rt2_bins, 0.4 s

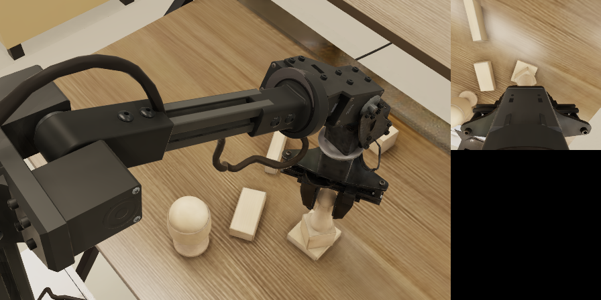R 309 -19 90, 2 1 -100, 43 -90 0, 19. Camera 25 -185 578, 40 46 -79, 75 -66 0

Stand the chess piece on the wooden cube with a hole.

0 126 128 126 128 130 128 77
